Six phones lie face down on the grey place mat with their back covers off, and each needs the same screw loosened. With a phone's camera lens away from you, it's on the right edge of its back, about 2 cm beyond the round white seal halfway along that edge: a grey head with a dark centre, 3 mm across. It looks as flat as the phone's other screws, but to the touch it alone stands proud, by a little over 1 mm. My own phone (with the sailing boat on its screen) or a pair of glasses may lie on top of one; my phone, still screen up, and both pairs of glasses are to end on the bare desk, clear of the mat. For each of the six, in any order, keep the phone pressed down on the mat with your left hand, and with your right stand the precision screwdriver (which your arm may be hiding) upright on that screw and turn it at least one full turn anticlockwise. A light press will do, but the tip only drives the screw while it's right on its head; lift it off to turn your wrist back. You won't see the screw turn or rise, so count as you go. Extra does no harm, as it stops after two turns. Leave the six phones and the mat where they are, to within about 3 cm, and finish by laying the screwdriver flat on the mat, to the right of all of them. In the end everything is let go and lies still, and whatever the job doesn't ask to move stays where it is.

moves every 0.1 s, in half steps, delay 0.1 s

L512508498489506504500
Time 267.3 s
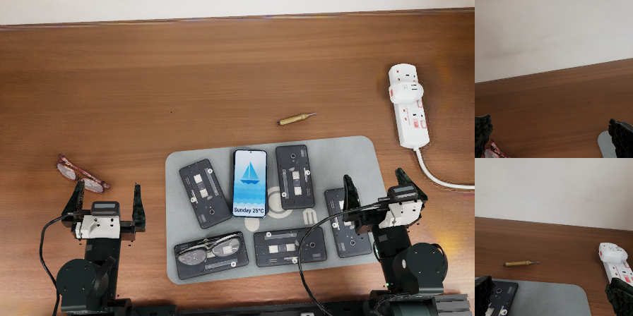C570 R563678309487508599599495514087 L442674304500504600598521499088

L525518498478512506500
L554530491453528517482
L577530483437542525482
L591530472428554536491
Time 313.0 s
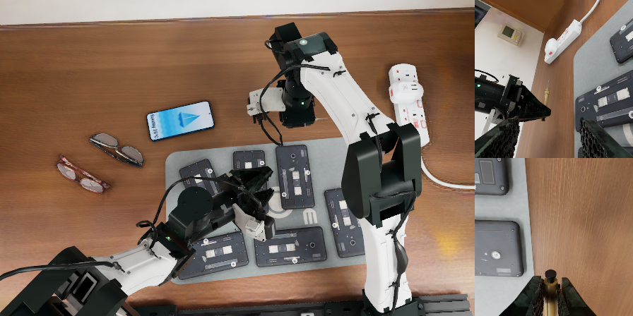C570 R531703345497600497503503600009 L519688307584522550516577439044

R529466378477614512491 L524500489381464427500
R526474374474618510491 L522498490382462425500
R522482379474614510491 L523500488382462425500
R519488386474608509491 L523502488381462427500
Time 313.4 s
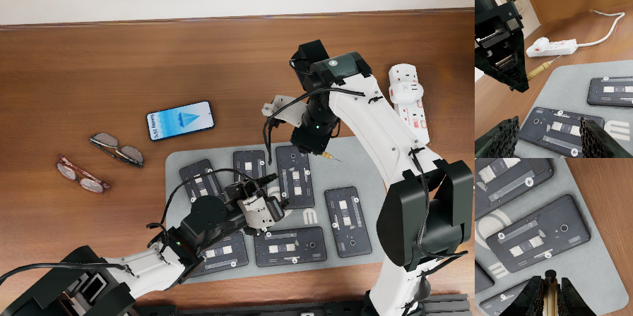C570 R536694324490599491554513583009 L524688303584521549545521413044

R513498414477586507491 L521502487381462427500
R508504440481566505491 L521500487382462425500
R503514469485540504491 L521500487382462425500
R501518483488524503491 L521500487381464427500
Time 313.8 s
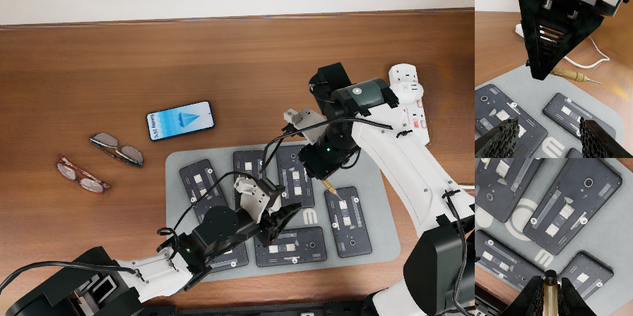C570 R538691313484598490580519558009 L528689299584521550554455429044

R500518491490512502491 L520498485382464425500
R501516494493508501491 L519500482382464425500
R501516494493504501491 L524504489392466433500
R501516494493504501491 L529506499404468441500
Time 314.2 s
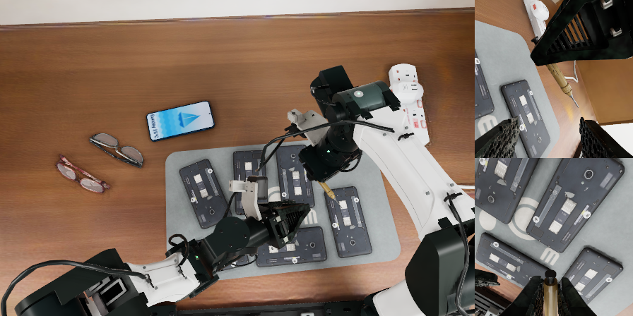C570 R538692312484598489582520553009 L532689295584521551536410477044

R499512497 L539506517431474457500
R500510500 L543510525452480470500
R500510500 L536508527475486483500
R500510500 L526506520487492490500
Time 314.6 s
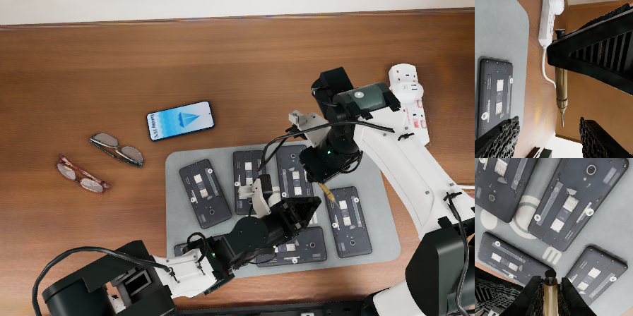C570 R538692311483598488583521552009 L540691298582521553520402508044

R500508500 L512504512495494496500
R499506502 L504500506
R499506502 L500498504
hold
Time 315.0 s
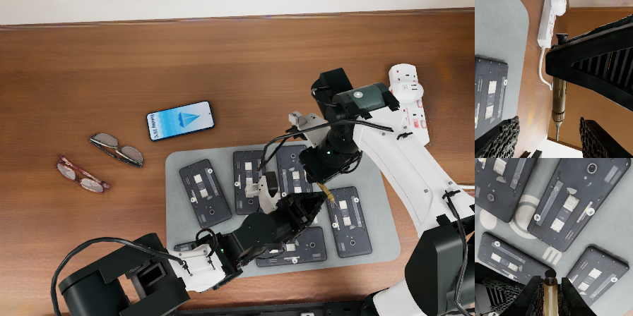C570 R538693311483598487583522552010 L541691300582521553517402511044

hold
hold
hold
hold
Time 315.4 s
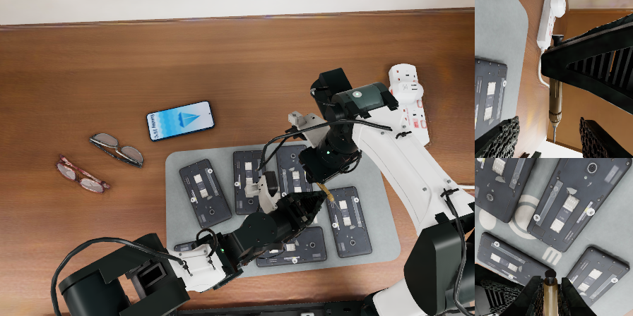C570 R538694311483598486583522552010 L541691300582521554517402511044

hold
hold
L507500499498500499500
L515500500496500498500
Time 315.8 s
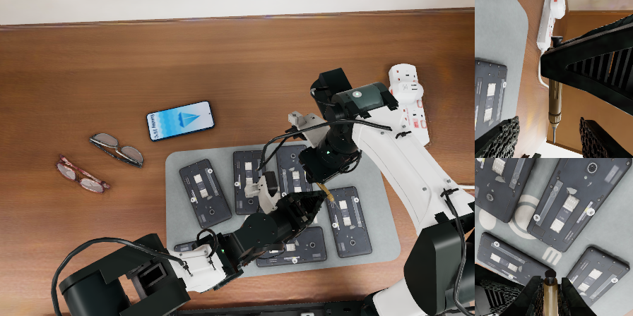C570 R538694311483598486583522552010 L542691300581521554517402511044

L524502504494500498500
L528508510493498497500
L524512510494498499500
L518514510493498501500
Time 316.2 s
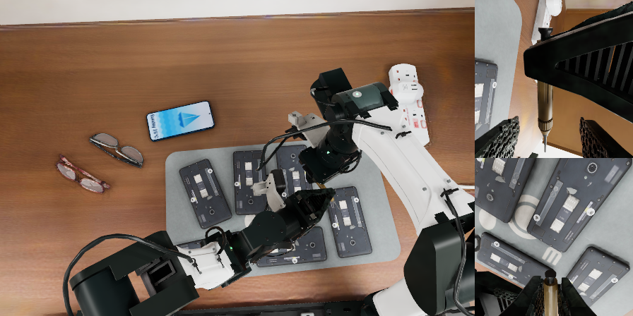C570 R538694311483598486583522552010 L546691301582519554515402512044

L508510506
L502508501
L498510499495500502460
L498510499497500503460
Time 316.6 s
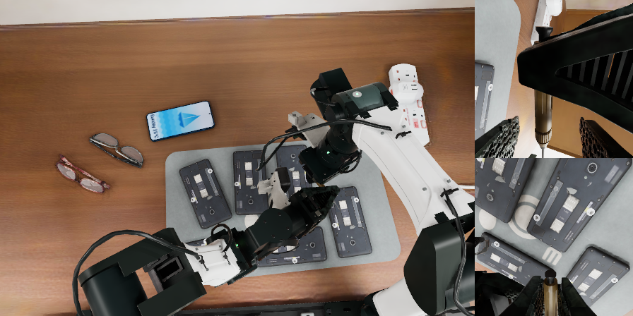C570 R538694311483598486583522552010 L548691302582519555515402513020

L498508499497500503480
L498502499498500499490
L498502499498500499490
L498502499498500499490
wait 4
R500498500502500501521
R500498500502498501521
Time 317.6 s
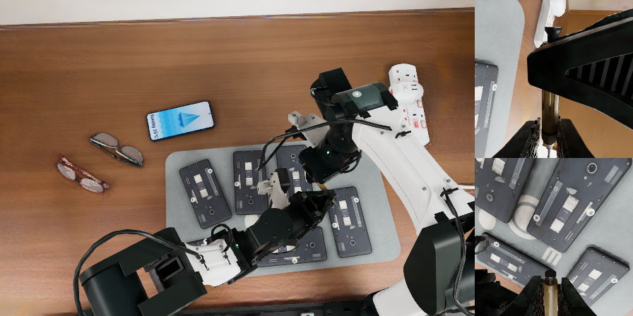C570 R538694311483598486583522552014 L548692302581521555515402514010

R503492499502498501515 L498502499515504511490
R504486500 L498502499532508522490
R508474497 L498502499561516540490
R512460498 L498502499583522554490
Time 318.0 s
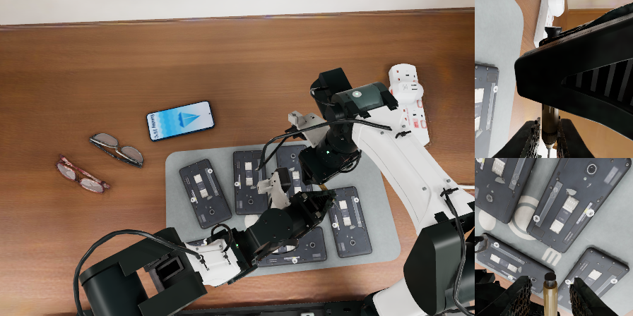C570 R538693311483598486583522552029 L547692302581520554522402504010

R519450491 L498502499604526567490
R523446486 L497502501617530577490
R527448477507498503500 L497502501624532580490
R529452473507498503500 L497500501629532584490
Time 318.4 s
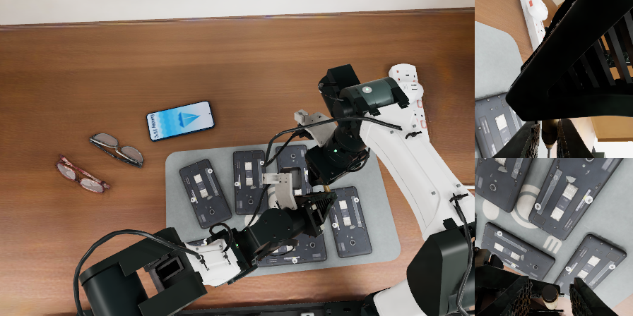C570 R542688309483597485583522551029 L547692302582520554548425455010

R529464469506498502500 L498502499622532579490
R528476466 L498502499614530574490
R521488468 L498502499590522559490
R516498468 L499502497568518545490
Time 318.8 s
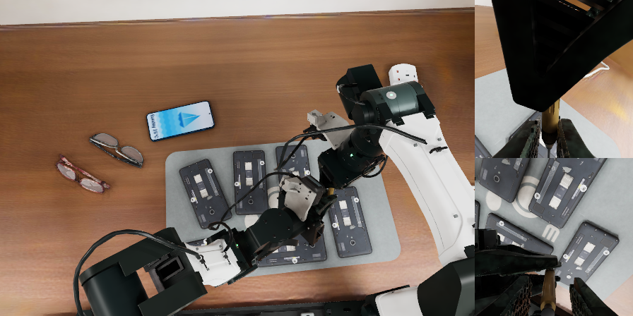C570 R545683306482598489583522551029 L547692302582520553557478420010

R511500474 L498502499544512530490
R509500480 L497502501527506518490
R507500483 L498502499515504511490
R507500483 L498502499510502507490
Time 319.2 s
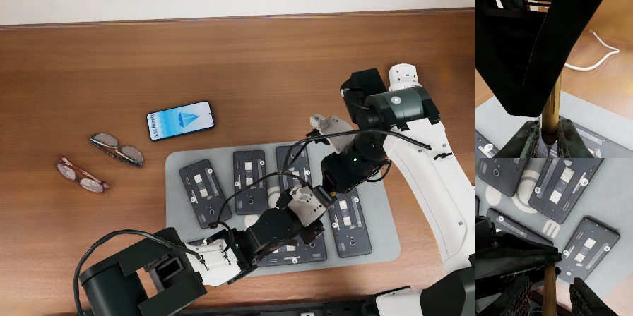C570 R546683305482598488583522552029 L547692302582520553554497416010

R507500483 L497502501507502505490
R507498483 L497502501505502504490
R506498487
R503498493
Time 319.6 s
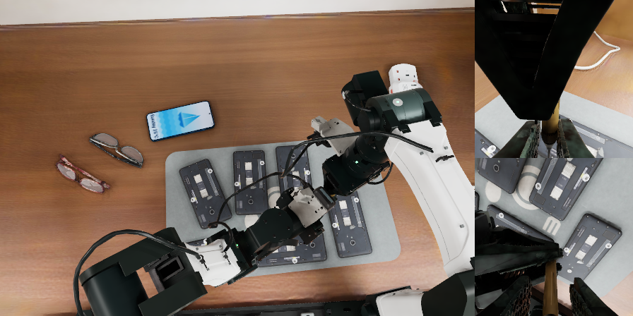C570 R546683303482598488582522552029 L547692302582520553554500416010

R502500496
hold
hold
R501502498
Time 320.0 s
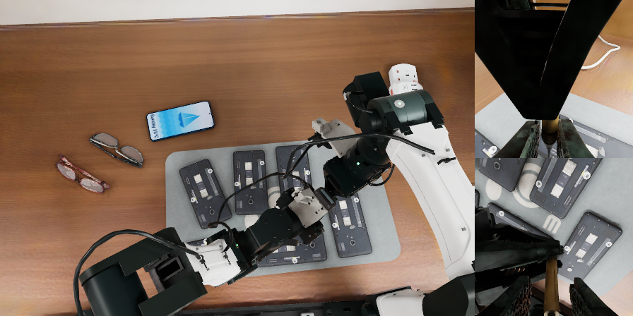C570 R547683303482598487582522552029 L548692302583520552553501415010

R503500497
hold
hold
hold
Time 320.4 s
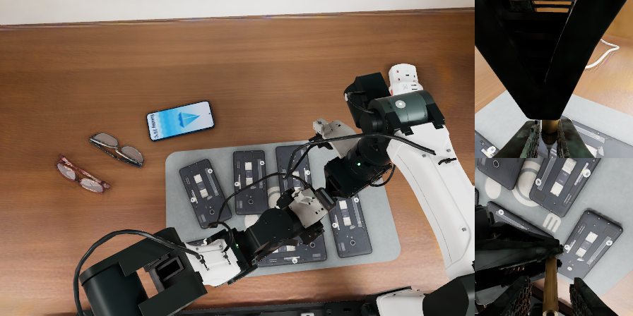C570 R547683302482598487582522552029 L548692302583521552553501415010

hold
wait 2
R500500500501500498471
R500500500501500498471
R500500500501500498491
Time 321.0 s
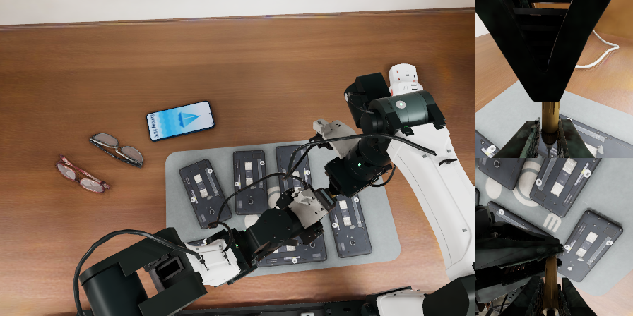C570 R547683302482597487582522552010 L548692302583521552553501415010

R500500500501500498491
R500500500501500498491
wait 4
L500500500500500500537
L500500500500500500537
L500498500500498500525
hold
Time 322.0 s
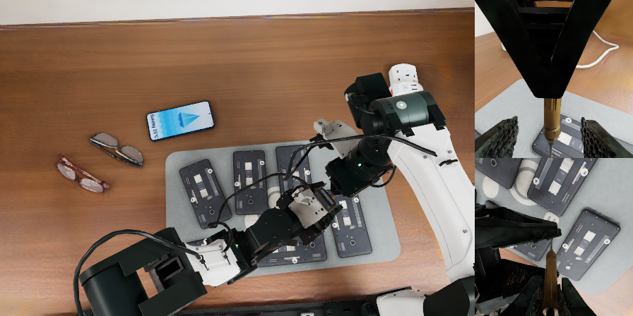C570 R548683302483598488583521552010 L548692302583521552553501415046

hold
L498496504
L499496502
hold
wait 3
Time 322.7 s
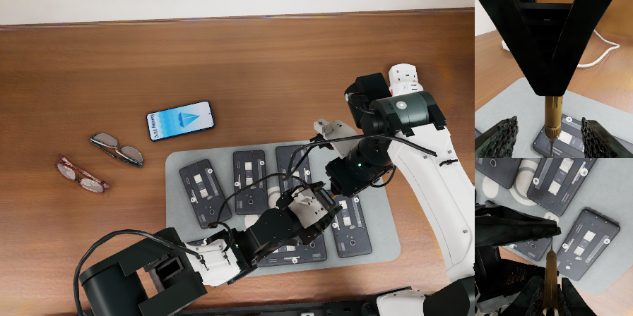C570 R548683302483598488583521552010 L547692302583521552553501415046

hold
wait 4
L493498495
L486496492
L469494480
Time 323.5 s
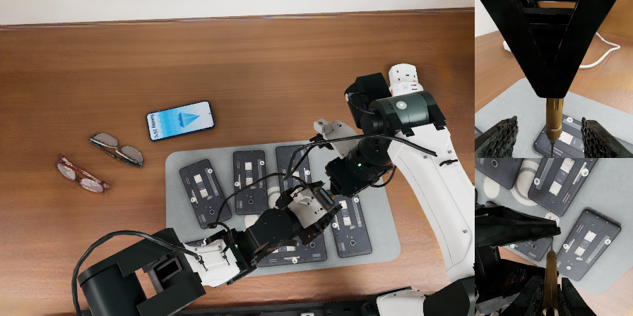C570 R547683302483598488583521552010 L546692301582521553554501416046

L456490472
L449508467492498509500
L452524466484494517500
L453558469469484537460
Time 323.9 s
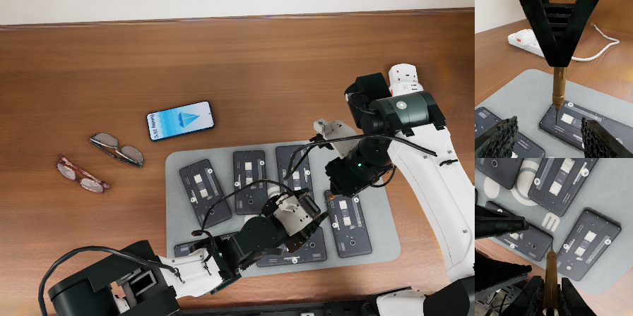C570 R547683302483598488583521552010 L538693297580528553555500416046

L451580472459474550460
R487502505500496500491 L439566476458464560476
R473502508501492498491 L435528483463456560496
R437504514502482494491 L424488484477454558500
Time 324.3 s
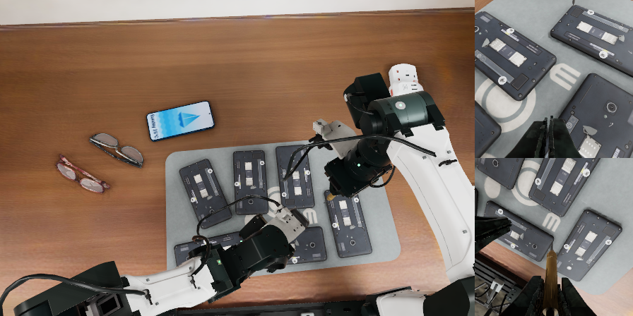C570 R546683302483598487581522554010 L522712288548575546565506424000

R409504524504476491491 L415470485486454557500
R383502528509470489491 L404472485497458557500
R372504527515470487491 L403476486505462554500
R367506514516470487491 L419494495509470543500
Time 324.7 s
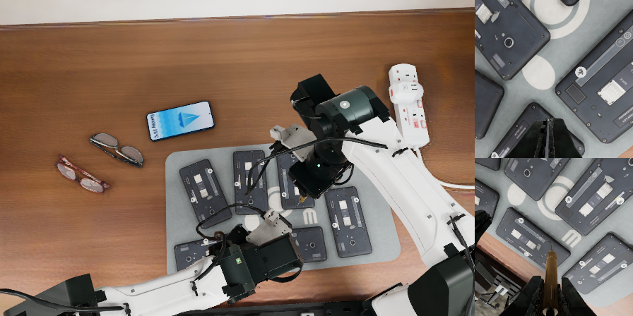C570 R527684302490598484570519569010 L501710281503590543572528436000

R367510505516472487491 L436512503512478533500
R369512491517474490491 L463530510510486522500
R368514482517476490491 L476542509507492514500
R373516467518476493491 L480546506503496512500
